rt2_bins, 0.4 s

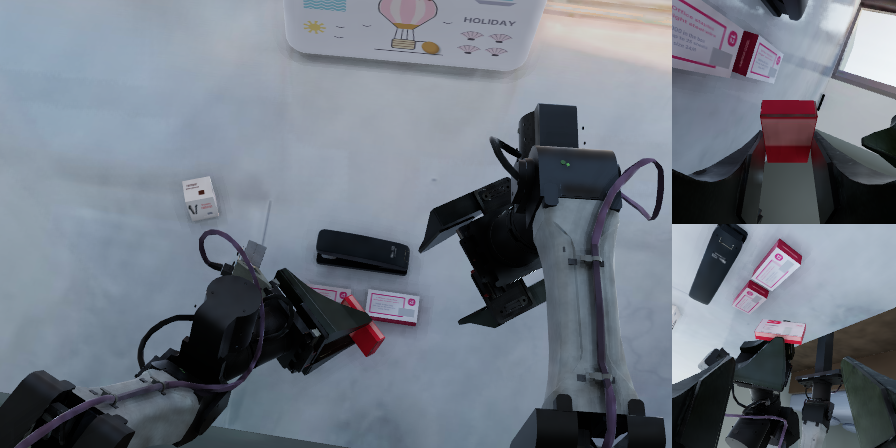R 391 -121 157, 2 26 -96, -79 -58 -17, 86. L 346 -17 73, 62 -65 -44, 33 -29 90, 36. Camera 47 -45 1033, 41 7 -91, 16 -99 0

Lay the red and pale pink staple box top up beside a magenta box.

0 126 123 126 131 131 116 0 130 105 132 107 107 109 157
